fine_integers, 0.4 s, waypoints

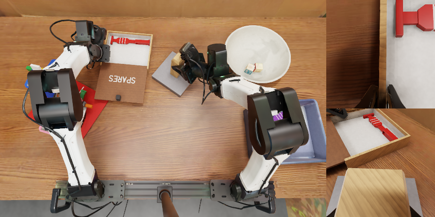R 464 -42 97, 51 71 -49, 81 -59 -1, 42. L 553 272 30, 51 -4 -86, -9 -100 0, 6. Camera 55 23 816, 30 -1 -95, 0 -100 1
46439,-4205,9737,-21186,-10689,-12367,4182,55275,27195,2987,30070,-1429,8210,617

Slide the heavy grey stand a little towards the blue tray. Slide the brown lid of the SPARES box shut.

44320,-8545,9284,-21449,-10652,-12035,0,52999,24813,3903,30052,-1078,8229,0
